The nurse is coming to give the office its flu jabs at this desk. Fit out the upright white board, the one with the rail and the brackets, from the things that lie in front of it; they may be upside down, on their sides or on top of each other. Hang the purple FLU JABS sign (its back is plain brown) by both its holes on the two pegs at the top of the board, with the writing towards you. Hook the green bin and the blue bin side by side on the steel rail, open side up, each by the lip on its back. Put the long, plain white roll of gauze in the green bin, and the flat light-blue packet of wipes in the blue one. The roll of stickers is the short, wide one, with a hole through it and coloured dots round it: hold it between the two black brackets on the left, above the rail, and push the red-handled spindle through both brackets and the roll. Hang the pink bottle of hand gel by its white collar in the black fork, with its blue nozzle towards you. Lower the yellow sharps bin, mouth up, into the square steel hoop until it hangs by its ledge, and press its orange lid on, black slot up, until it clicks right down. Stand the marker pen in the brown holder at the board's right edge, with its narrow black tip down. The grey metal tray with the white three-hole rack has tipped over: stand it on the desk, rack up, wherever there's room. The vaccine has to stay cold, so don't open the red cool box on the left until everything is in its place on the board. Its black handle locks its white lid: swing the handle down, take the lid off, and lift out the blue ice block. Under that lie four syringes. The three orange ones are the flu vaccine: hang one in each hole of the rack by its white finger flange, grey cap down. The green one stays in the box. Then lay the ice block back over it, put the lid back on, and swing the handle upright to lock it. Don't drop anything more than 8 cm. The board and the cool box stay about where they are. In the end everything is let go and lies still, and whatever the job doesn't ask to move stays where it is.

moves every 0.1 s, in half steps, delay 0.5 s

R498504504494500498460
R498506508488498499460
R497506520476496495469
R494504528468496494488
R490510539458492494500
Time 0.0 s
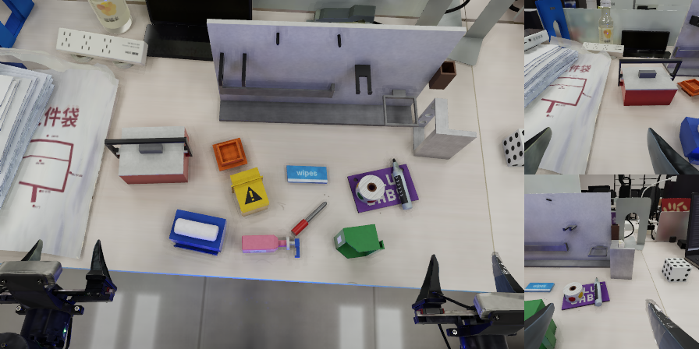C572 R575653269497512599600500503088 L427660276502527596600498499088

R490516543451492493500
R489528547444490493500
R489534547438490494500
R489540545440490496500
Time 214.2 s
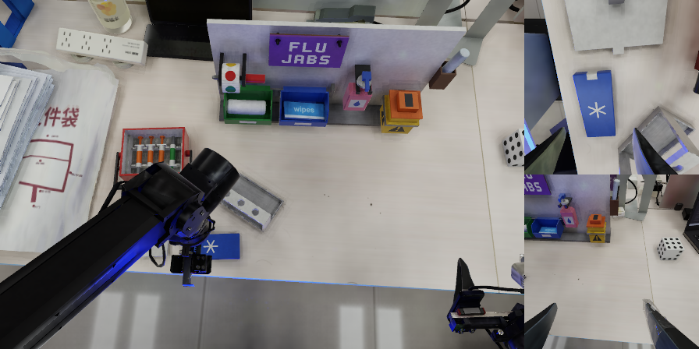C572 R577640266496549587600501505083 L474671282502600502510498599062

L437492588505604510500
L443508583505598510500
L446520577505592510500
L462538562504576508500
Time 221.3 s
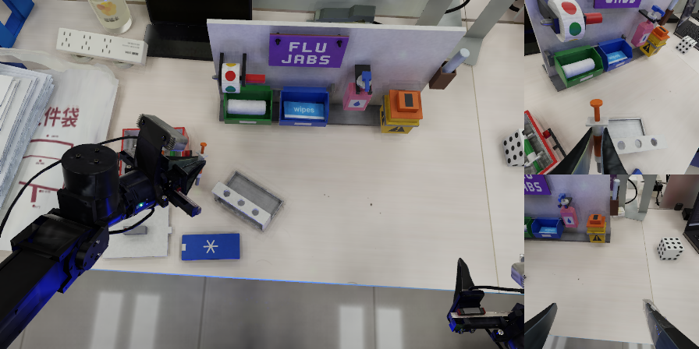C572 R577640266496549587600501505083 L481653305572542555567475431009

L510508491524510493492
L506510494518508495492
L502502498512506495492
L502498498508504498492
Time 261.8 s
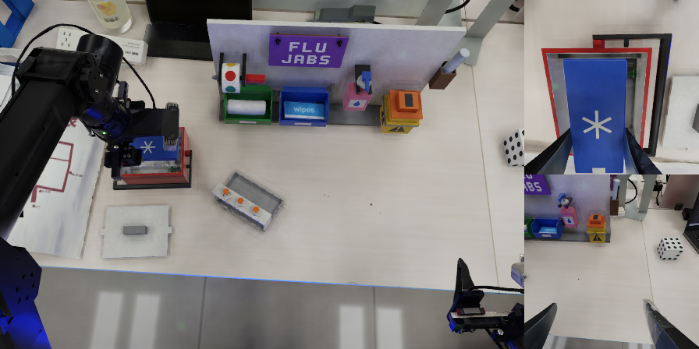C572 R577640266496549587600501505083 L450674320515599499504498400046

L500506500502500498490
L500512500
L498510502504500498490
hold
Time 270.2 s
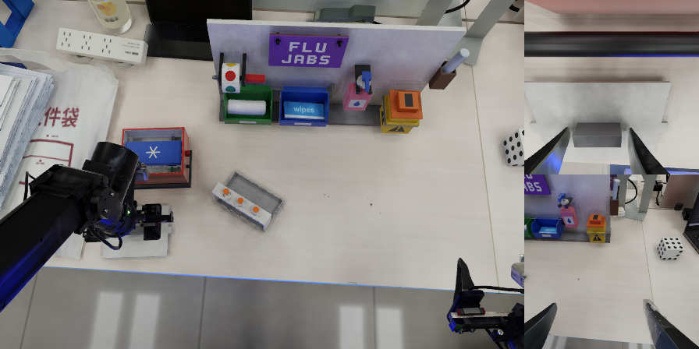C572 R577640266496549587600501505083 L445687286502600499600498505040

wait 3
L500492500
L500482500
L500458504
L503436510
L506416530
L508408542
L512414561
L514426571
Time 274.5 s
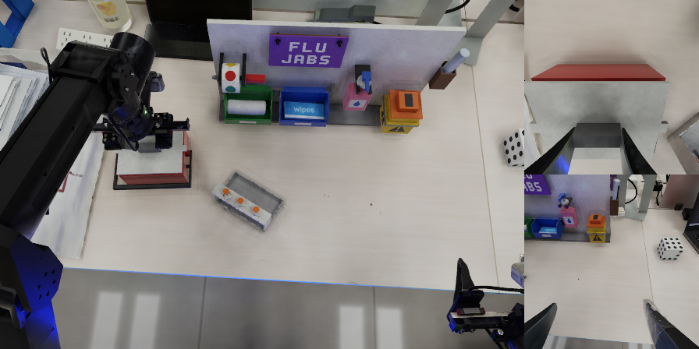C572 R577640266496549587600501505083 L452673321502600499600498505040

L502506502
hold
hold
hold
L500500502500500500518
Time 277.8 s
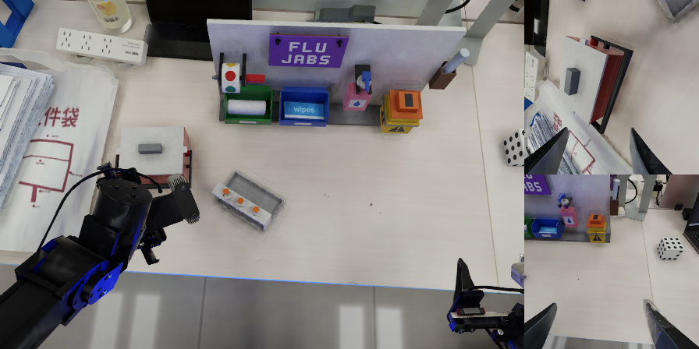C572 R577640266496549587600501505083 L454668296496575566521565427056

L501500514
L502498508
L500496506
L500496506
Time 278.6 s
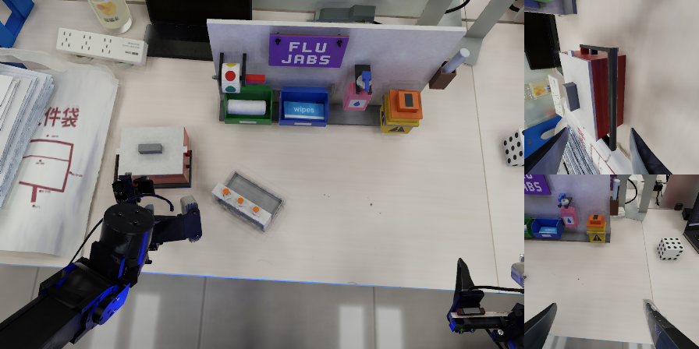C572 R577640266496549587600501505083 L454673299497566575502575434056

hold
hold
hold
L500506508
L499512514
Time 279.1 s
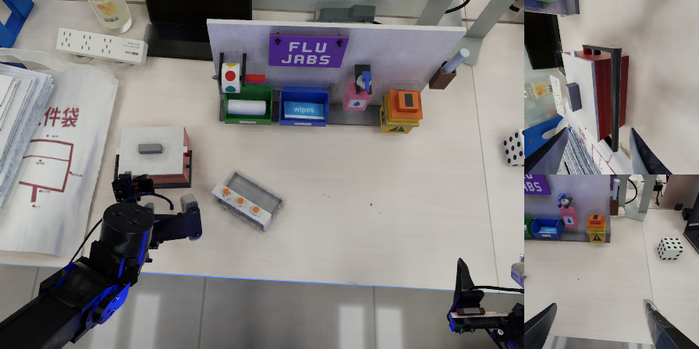C572 R577640266496549587600501505083 L454672300497565576503576435056

L498520526
L498524536
L500526538
L502524536
L504516526
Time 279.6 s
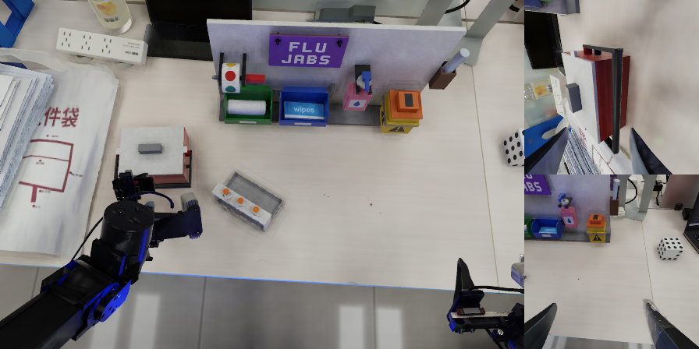C572 R577640266496549587600501505083 L454674301496565576503576435056

L503510516
L502504508
hold
hold
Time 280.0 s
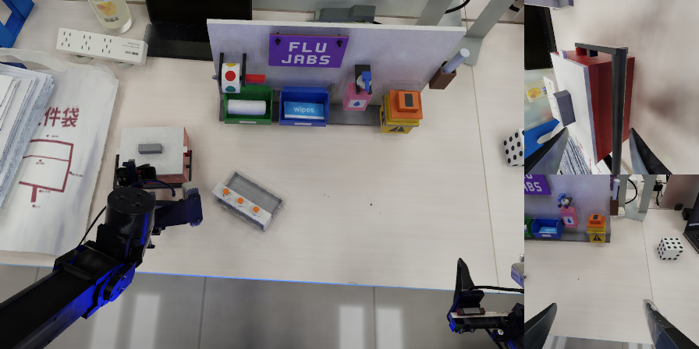C572 R577640266496549587600501505083 L453679308496565575503576435056

hold
hold
L500496502
L500492504
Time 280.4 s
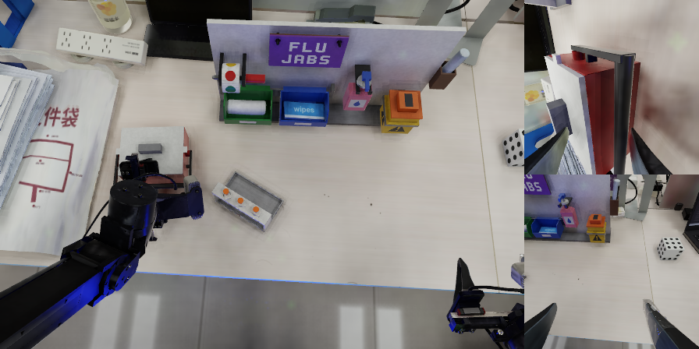C572 R577640266496549587600501505083 L453680310496565576503576435056

L500490502
L500490498494500500500
L500488498490500501500
L500486500490500499500
L500484500490498499500
L500482500488498499500
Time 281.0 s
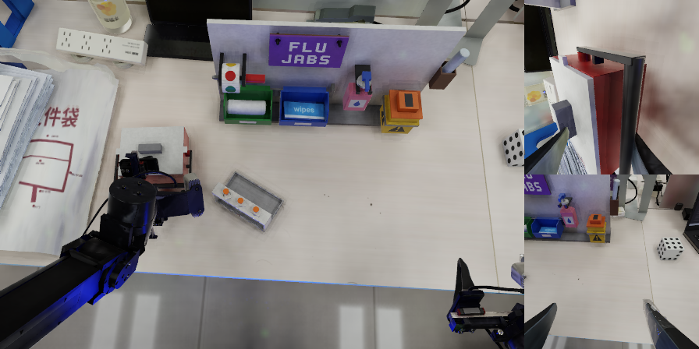C572 R577640266496549587600501505083 L454679311497565576503576435056

L498480502488500499500
L498482502488500499500
L498482502488500499500
L500482504486498499500
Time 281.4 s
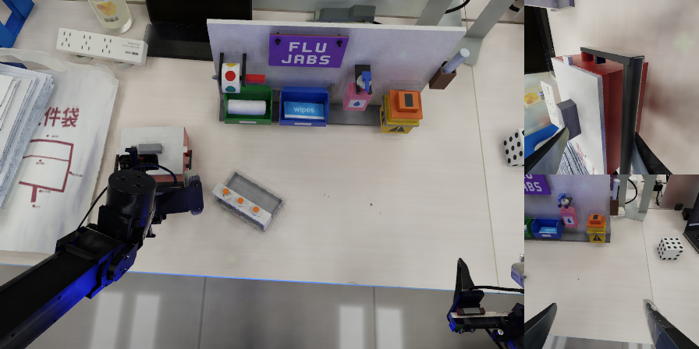C572 R577640266496549587600501505083 L454677311496569572503572431056

L498482504484498499500
L498486504484500499500
L498490506484500499500
L498492508482500501500
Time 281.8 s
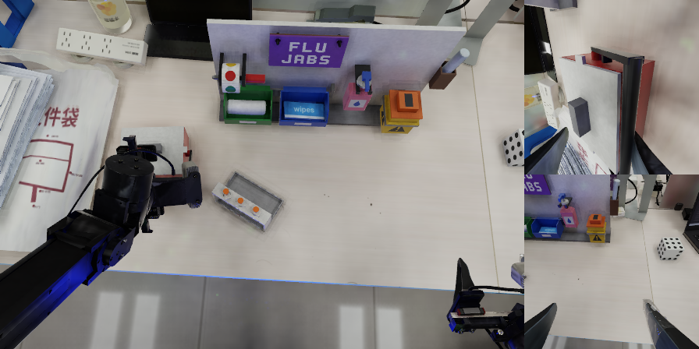C572 R577640266496549587600501505083 L454674312497574567503567426056

L499494510480500501500
L497494510480500499500
L497496510480500499500
L497498510482500501500
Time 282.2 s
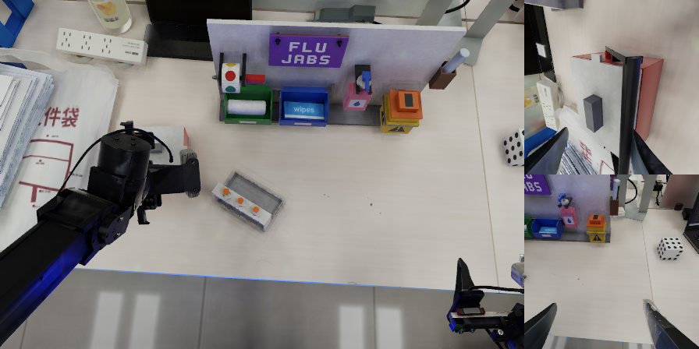C572 R577640266496549587600501505083 L454670314497580560504560420056

L499500510482500501500
L498500508480500501500
L498500508482500499500
L498502508482500499500
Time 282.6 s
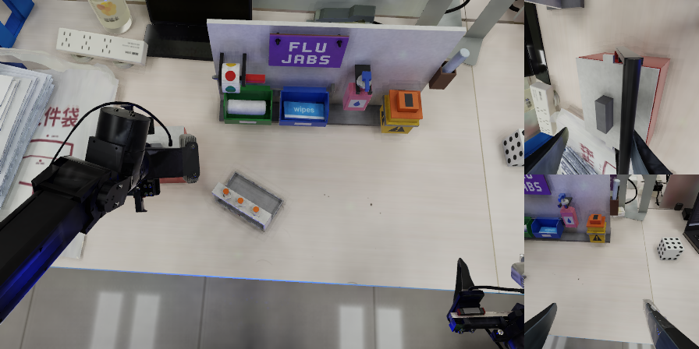C572 R577640266496549587600501505083 L454668318498586551504551414056

L496502508482502499500
L498504506482502501500
L498504504484500501500
L498504504484500501500
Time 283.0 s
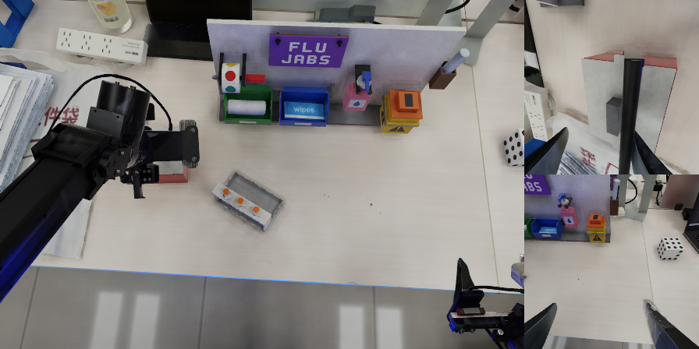C572 R577640266496549587600501505083 L454667322497591542505542410056

L498504504486500499500
L498504502486500499500
L498504496490502501500
L498504492494502500500
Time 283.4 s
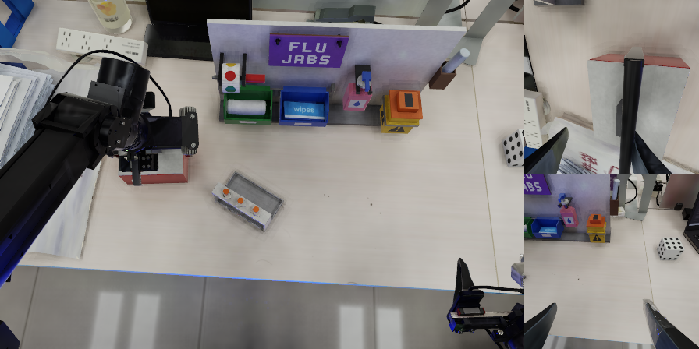C572 R577640266496549587600501505083 L454668325498594534504534406056

L500502492
L500500492
L500502492
L500502492
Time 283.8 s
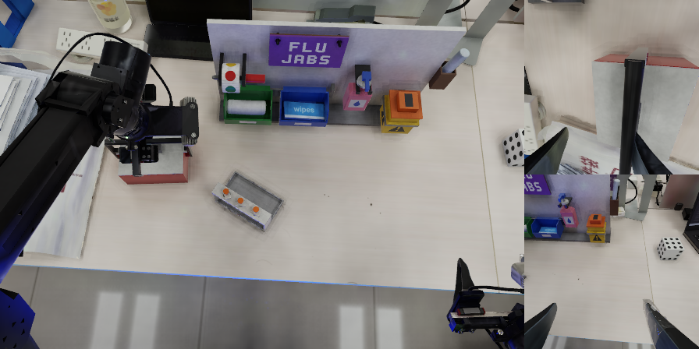C572 R577640266496549587600501505083 L453668327498596528505528404056

L500500494
L500500496
hold
hold
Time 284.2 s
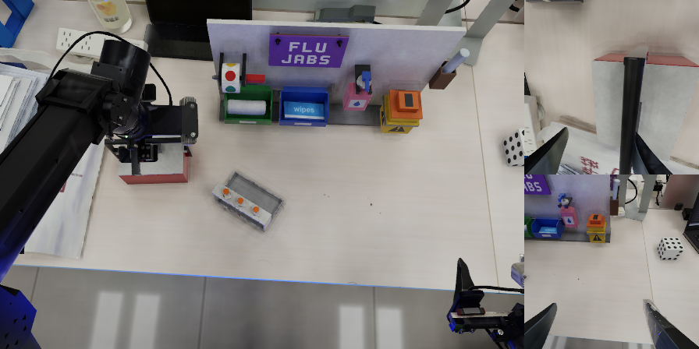C572 R577640266496549587600501505083 L453668327498596528504528404056

hold
L500490496500500500532
L500480494498500500532
L501460486498496498520
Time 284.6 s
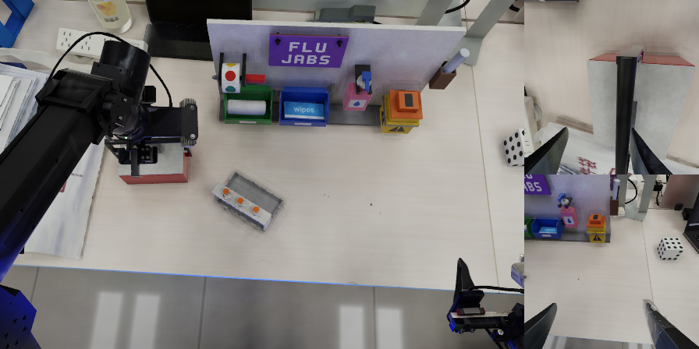C572 R577640266496549587600501505083 L453669326498596527504527404056

L501442478500494498500
L496428458507480490500
L489420447515466481500
L480428429524448469500
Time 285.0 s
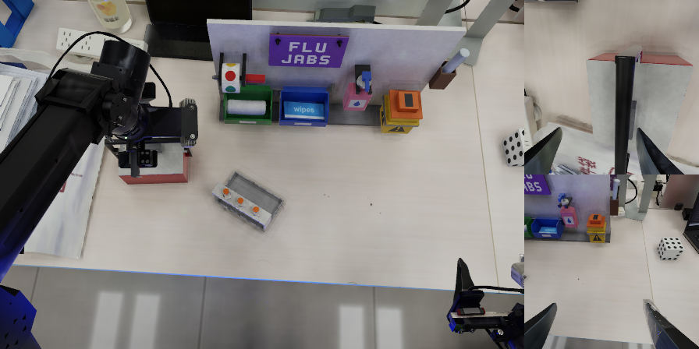C572 R577640266496549587600501505083 L453668325498597526504526403084

L473440421532436458500
L465454418537430450500
L463460420541428444500
L463470418539430440500
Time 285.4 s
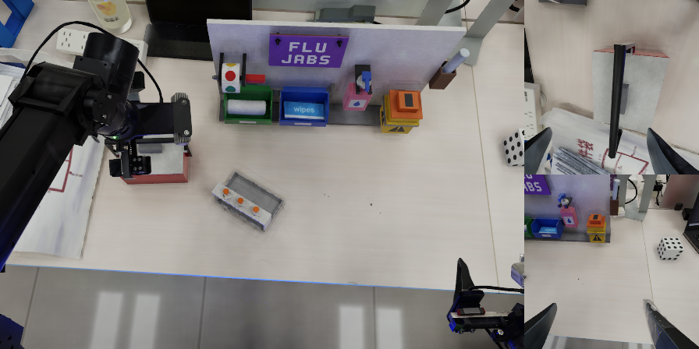C572 R577640266496549587600501505083 L452655319500596530516529406087

L461474418538434438500
L461476420538440436500
L461478422538444436500
L468480434533454442500
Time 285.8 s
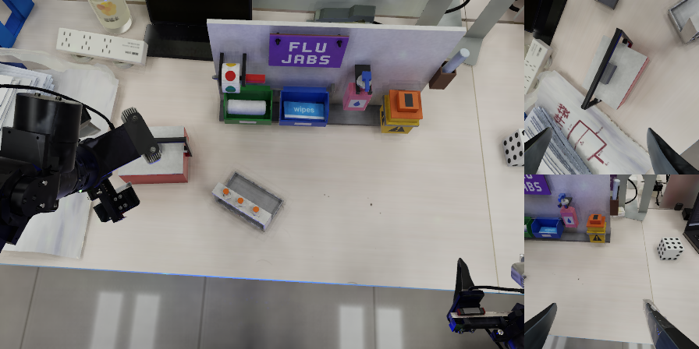C572 R577640266496549587600501505083 L445646301509586550560536428087

L475484445527464450500
L486488469518478467500
L493492484511488479500
L498498496505494490500
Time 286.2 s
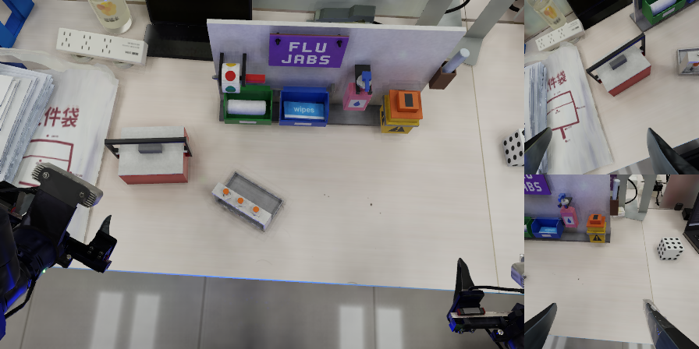C572 R577640266496549587600501505083 L436641283513566574592519466087

L498500500504498496500
hold
L500498504
L500498504
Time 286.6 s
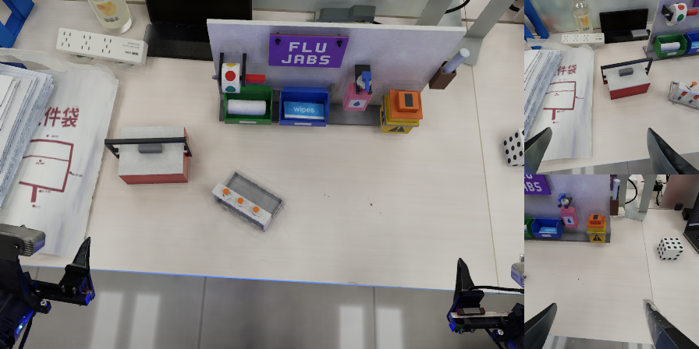C572 R577640266496549587600501505083 L432639275514552584599500484087

L498498504
L498498504
L500498504
hold
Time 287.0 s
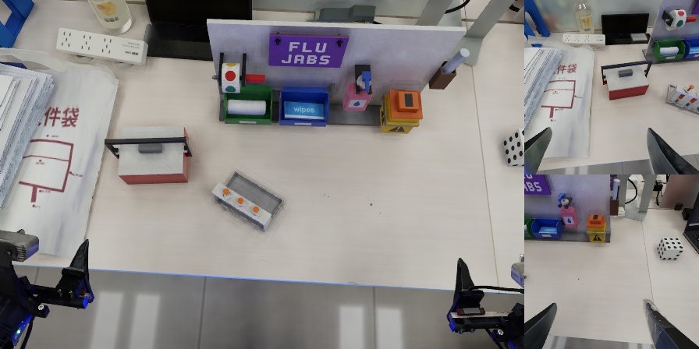C572 R577640266496549587600501505083 L432639274514552584599499484087

hold
hold
hold
hold
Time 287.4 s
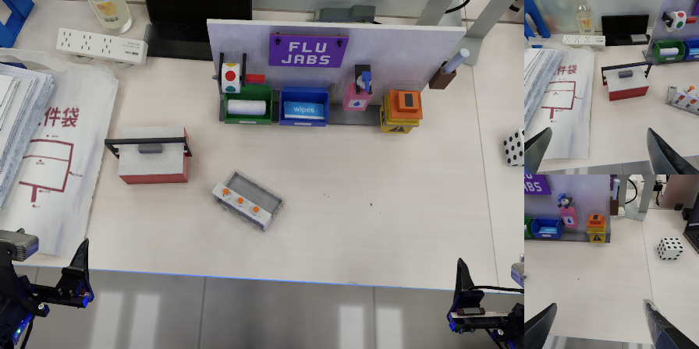C572 R577640266496549587600501505083 L432639275514551585599499485087

hold
hold
hold
hold
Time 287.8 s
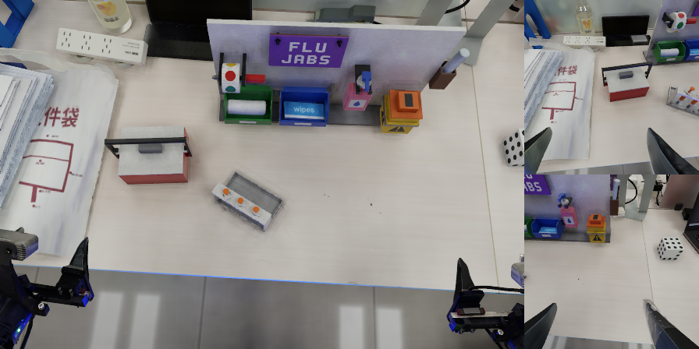C572 R577640266496549587600501505083 L432639275514551585599499485087

hold
hold
hold
hold
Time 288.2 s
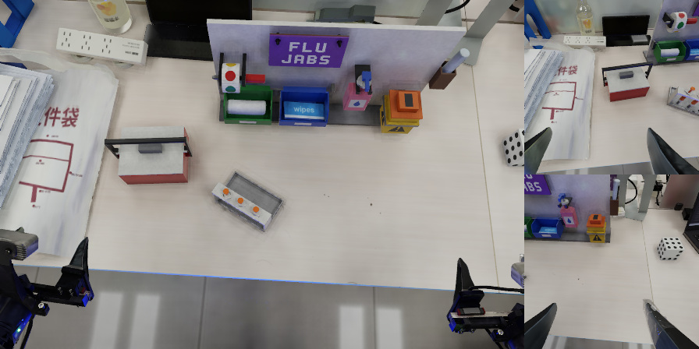C572 R577640266496549587600501505083 L432639275514551585599499485087

hold
hold
hold
hold
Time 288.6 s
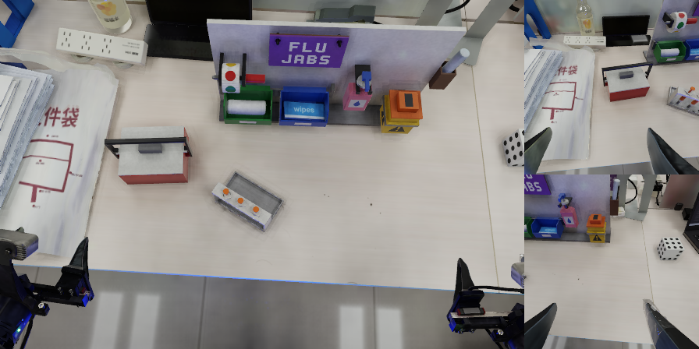C572 R577640266496549587600501505083 L432639275514551585599499485087

done
